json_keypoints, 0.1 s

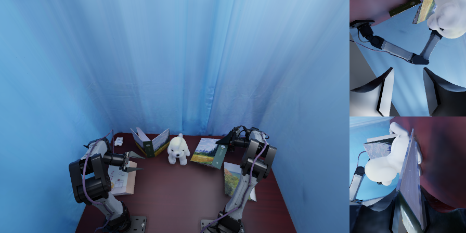R 408 -253 104, 38 86 -35, -15 -32 -94, 25. L 230 170 169, 12 -87 -48, 92 -9 39, 45. Camera -115 -22 881, 69 4 -72, 5 -100 -1
{"right": {"points": [362.6, -355.5, 146.6, 411.7, -245.7, 125.5, 404.7, -260.1, 83.0]}, "left": {"points": [215.6, 274.3, 227.0, 260.2, 167.2, 182.1, 200.1, 172.8, 156.7]}}

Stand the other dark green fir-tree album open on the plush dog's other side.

{"right": {"points": [339.8, -357.6, 177.7, 388.3, -253.5, 141.5, 387.0, -261.2, 123.1]}, "left": {"points": [215.0, 270.7, 227.4, 258.6, 163.1, 182.3, 197.4, 169.5, 157.0]}}
